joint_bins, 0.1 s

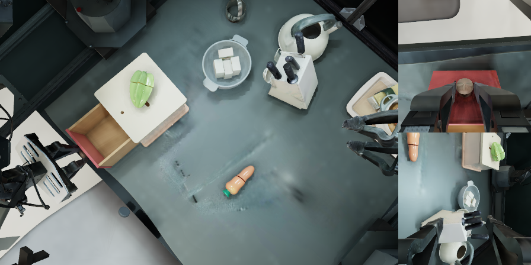R joints -38 -25 36 47 52 29, 90 -131 254, -18 74 -65, 2 67 75, 55. L joints -60 28 1 15 83 29, -294 229 60, 43 -4 -90, 8 100 0, 24. Camera -123 10 713, 9 9 -99, 70 -72 0

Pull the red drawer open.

128 128 128 128 128 128 225 128 128 128 128 128 128 0
